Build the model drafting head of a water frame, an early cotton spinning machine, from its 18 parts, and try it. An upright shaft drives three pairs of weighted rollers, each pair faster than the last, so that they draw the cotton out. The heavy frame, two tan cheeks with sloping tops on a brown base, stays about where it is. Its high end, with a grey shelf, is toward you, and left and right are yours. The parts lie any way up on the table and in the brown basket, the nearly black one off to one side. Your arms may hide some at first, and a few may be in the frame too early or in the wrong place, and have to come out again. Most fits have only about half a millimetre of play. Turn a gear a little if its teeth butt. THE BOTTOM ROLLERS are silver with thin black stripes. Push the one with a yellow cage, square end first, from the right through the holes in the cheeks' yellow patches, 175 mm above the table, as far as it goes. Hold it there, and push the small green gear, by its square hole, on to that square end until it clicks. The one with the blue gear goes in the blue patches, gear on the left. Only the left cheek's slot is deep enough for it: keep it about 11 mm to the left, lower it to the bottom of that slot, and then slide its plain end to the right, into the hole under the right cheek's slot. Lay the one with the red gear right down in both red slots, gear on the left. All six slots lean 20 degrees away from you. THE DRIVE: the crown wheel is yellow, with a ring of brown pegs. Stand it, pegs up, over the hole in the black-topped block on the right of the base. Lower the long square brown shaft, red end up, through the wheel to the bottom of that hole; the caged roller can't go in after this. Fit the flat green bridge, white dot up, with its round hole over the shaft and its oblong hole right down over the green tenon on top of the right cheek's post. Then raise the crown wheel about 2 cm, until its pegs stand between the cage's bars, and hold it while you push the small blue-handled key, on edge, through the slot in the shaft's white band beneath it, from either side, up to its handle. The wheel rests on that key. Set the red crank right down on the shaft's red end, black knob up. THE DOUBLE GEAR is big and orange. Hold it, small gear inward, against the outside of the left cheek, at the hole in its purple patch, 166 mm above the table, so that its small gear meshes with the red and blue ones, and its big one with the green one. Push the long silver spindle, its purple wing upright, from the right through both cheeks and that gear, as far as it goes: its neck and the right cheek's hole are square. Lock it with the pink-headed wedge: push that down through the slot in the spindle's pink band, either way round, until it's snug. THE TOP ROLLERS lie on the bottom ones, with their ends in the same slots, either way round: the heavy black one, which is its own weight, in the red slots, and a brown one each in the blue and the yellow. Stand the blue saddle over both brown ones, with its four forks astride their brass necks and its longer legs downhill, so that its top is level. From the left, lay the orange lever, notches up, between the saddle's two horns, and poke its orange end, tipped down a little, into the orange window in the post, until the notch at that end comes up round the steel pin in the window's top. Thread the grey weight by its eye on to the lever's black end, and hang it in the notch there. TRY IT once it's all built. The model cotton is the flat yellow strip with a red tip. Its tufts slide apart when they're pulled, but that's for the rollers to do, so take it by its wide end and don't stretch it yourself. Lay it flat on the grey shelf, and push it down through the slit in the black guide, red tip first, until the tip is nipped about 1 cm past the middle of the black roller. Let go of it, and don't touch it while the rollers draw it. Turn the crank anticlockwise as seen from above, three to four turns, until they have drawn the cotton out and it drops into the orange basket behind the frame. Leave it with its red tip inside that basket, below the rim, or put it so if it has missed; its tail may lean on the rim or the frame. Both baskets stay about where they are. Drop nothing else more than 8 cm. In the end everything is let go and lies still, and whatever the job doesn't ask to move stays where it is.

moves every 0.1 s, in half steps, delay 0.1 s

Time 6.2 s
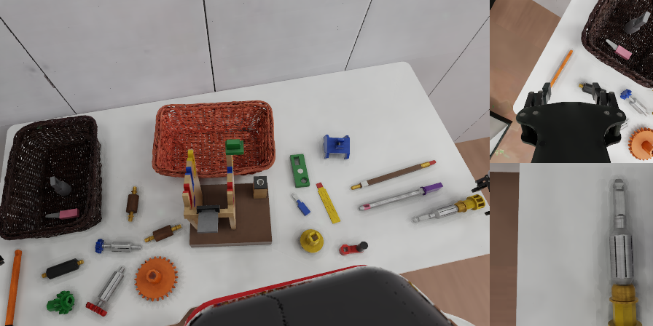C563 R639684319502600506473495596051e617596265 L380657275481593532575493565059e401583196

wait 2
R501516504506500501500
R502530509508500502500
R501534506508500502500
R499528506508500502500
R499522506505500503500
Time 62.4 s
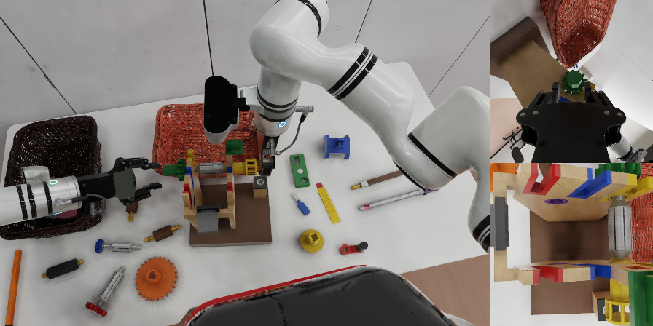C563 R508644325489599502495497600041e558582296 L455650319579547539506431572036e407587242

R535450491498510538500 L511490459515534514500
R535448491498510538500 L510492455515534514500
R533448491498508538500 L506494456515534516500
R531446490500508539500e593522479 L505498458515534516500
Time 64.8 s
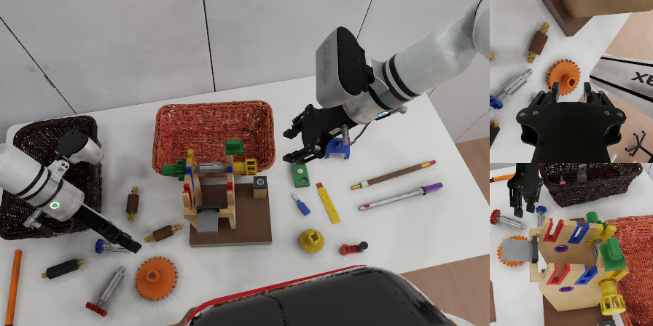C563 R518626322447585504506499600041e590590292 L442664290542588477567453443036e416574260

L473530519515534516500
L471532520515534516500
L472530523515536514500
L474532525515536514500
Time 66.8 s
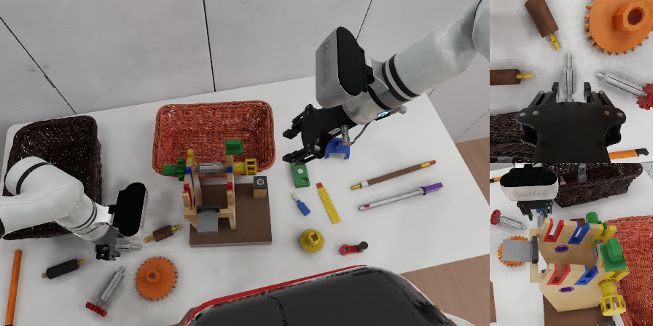C563 R518626322447585504506499600041e591590292 L428685294496600500498500400036e411575254

hold
hold
L500516502
L499528504
L502534500502500500500
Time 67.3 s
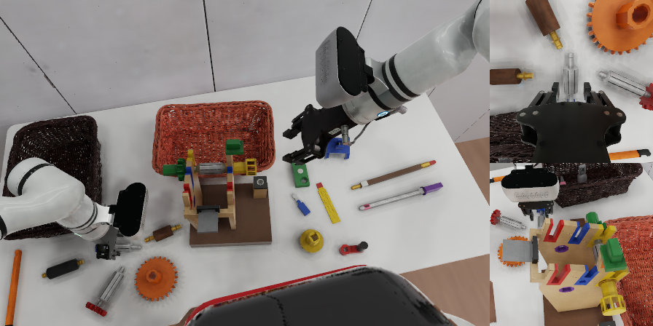C563 R518626322447585504506499600041e591590292 L428688295495600501497500400036e411576254

L504528499
L502522498
L502518498
L500518498
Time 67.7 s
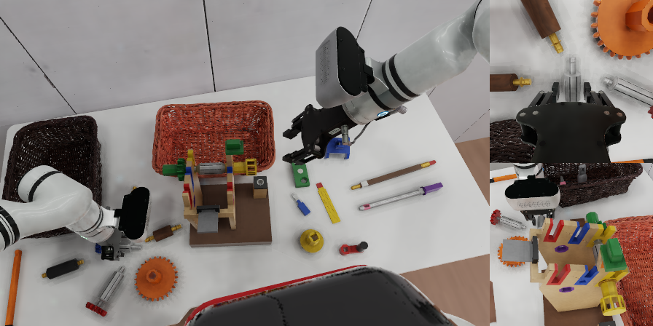C563 R518626322447585504506499600041e591590292 L428692295495600502498501400036e413579255

L500518498
L500518498
L501516496500500498500
L503510497500500498465
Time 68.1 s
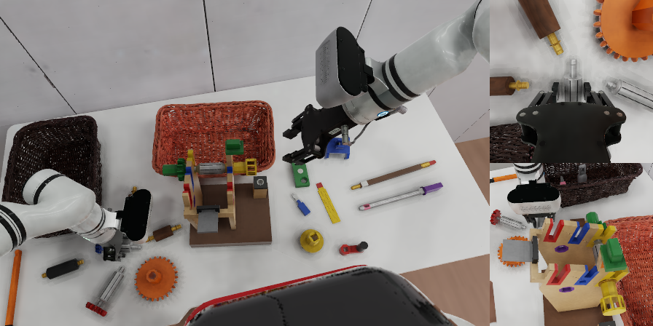C563 R518626322447585504506499600041e591590292 L428695295495600502498502400036e414581255

L501504496500500500465
L502502498500500500477
L502502498500500500478
L500502498500500500478
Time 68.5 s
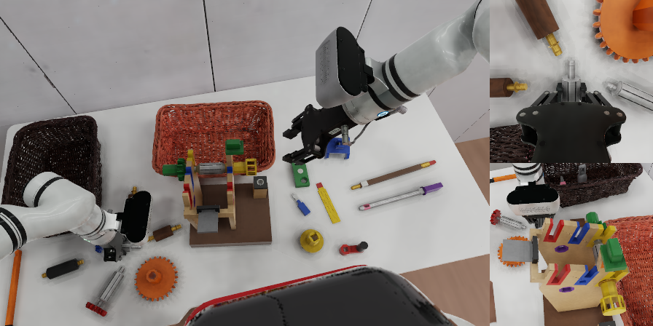C563 R518626322447585504506499600041e591590292 L428695295495600502498502400024e413581254

hold
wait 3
L502476498
L502450498
L510420500
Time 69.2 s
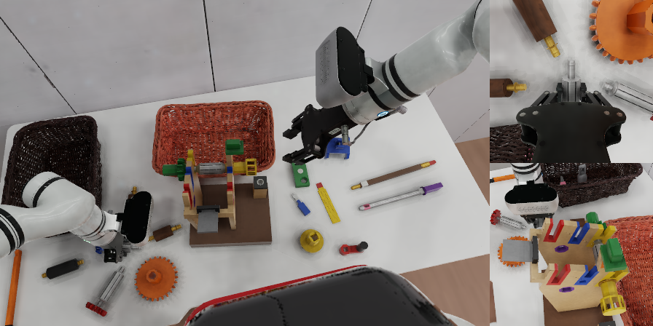C563 R518626322447585504506499600041e591590292 L429691294496600501498501400024e412578254

L520406500
L533398499
L535394500
L540392503500500500490
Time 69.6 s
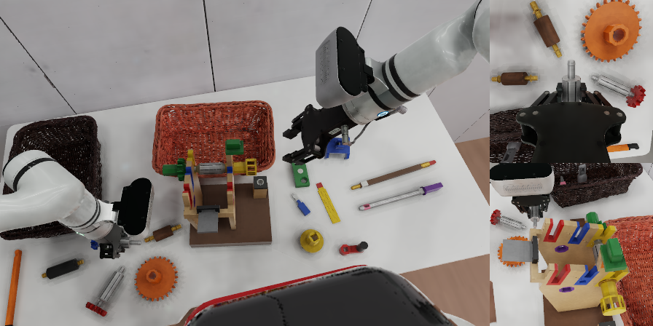C563 R518626322447585504506499600041e591590292 L434675293496600501498501400024e410568254

L544394504e503450507
L548396506e508456508
L549400503500500498490
L550400507
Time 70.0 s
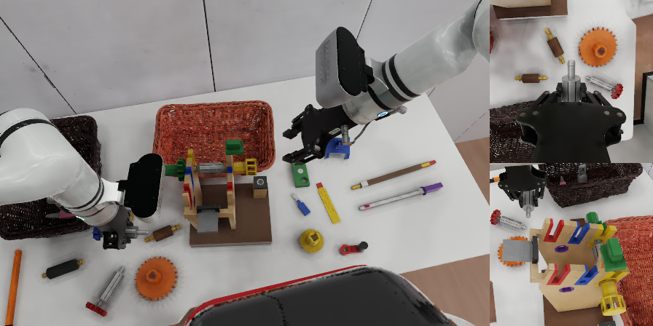C563 R518626322447585504506499600041e591590292 L445652293497600501499501400024e412557257

L553400512
L560402517
L565404521502500498490
L573416532
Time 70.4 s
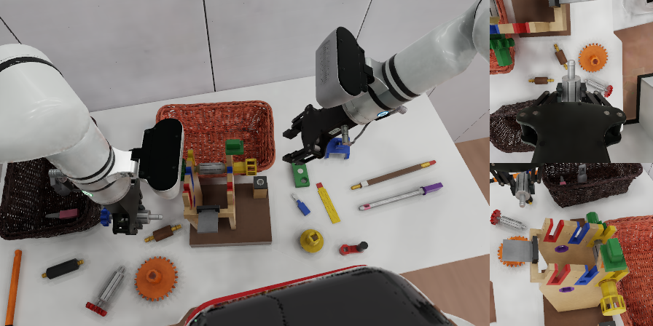C563 R518626322447585504506499600041e591590292 L457633295498600501501501400024e419548262

L579430540500498498490
L574466547
L564496551500500498490
L553510549498500498490
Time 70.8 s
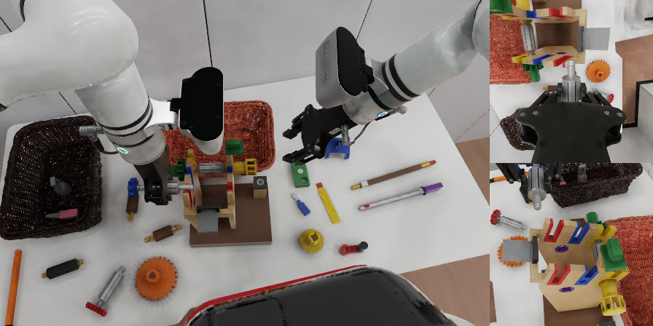C563 R518626322447585504506499600041e591590292 L470625305499600501502501400024e431545269

L543524544
L534536540
L524532530500498500490
L518524520
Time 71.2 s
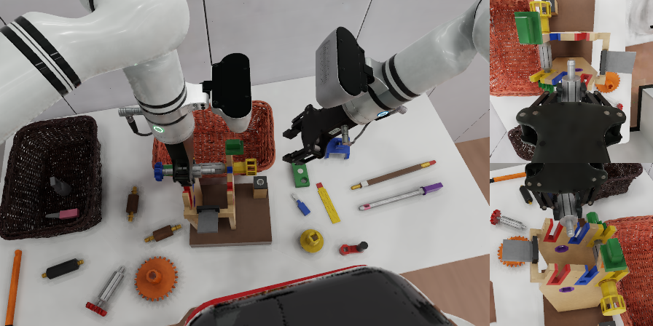C563 R518626322447585504506499600041e591590292 L477631313500600501503501400024e441549274

L512522519
L511524517
L509522514
L506518510
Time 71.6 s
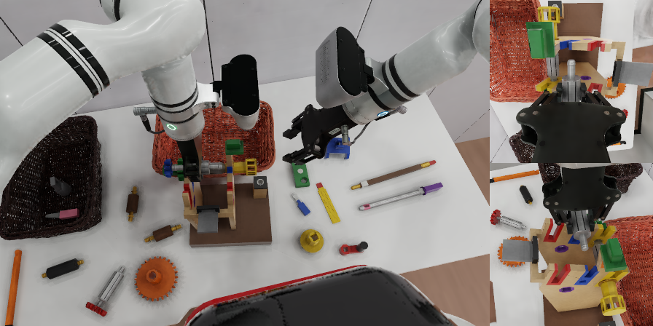C563 R518626322447585504506499600041e591590292 L478635316500600501504501400024e445552275

L503508505
L503506505
L503510507
L505512507
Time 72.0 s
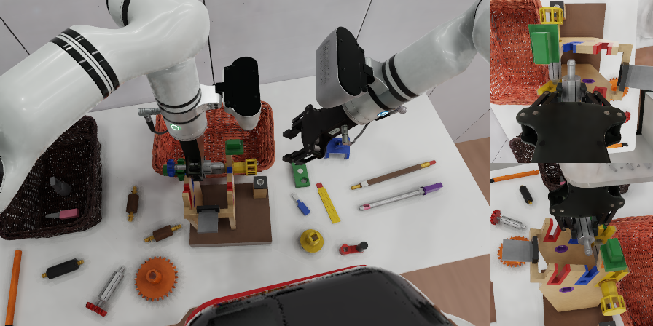C563 R518626322447585504506499600041e591590292 L479637318500600501504501400024e446553276

L505512507
L503510507
L503504505
hold
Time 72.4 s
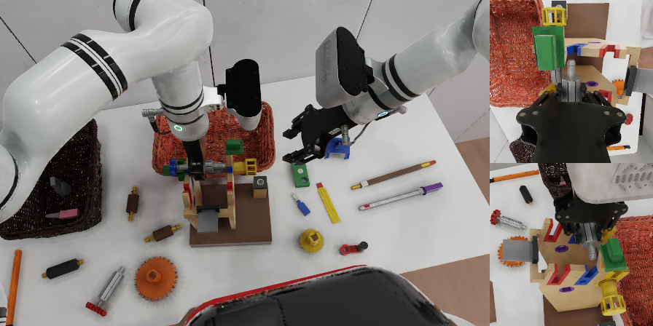C563 R518626322447585504506499600041e591590292 L479640319500600501504501400024e448554276

hold
hold
hold
L500504498500498500507
L500510498
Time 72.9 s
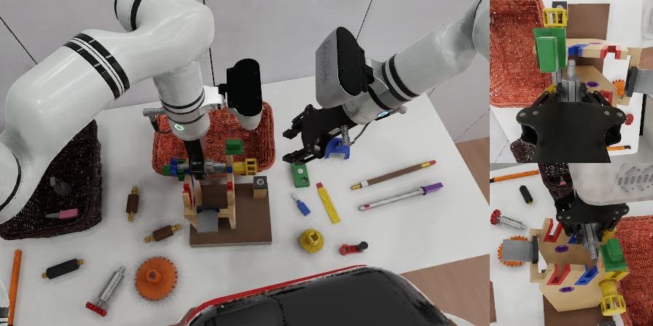C563 R518626322447585504506499600041e591590292 L479639319500600501504501400024e448555276

L501516496
L499520494
L500520492
L498520491
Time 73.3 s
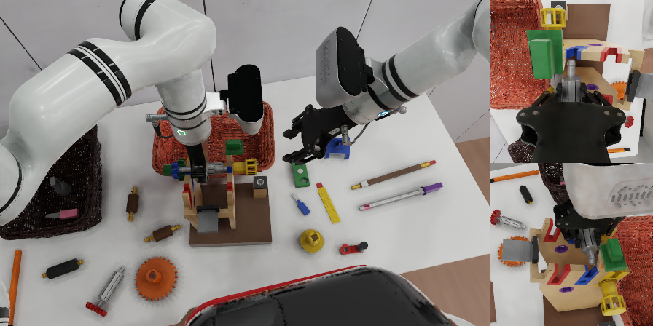C563 R518626322447585504506499600041e591590292 L480643318500600501504501400024e447556276

L500524492
L500526492
L500526490
L498520491
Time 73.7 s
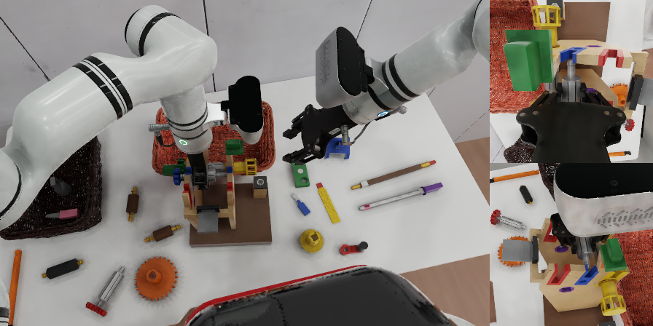C563 R518626322447585504506499600041e591590292 L480647317500600501504501400024e446558276

L497518493
L499512496
L501512494
L501514494
